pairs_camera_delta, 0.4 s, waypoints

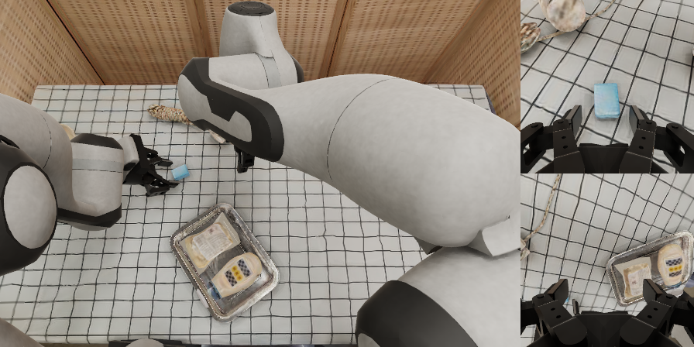R -54 -43 755, -12 61 78, 33 77 -55, 85. L -244 0 913, 57 8 82, 38 86 -34, 54. Camera 874, 0 -37 -93

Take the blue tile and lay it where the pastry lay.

R: rotation rx=+0.0 ry=+0.1 rz=-0.1 grip=+1 | L: position x=-30 y=-11 z=-61 rotation rx=-0.1 ry=+0.2 rz=+0.1 grip=+31
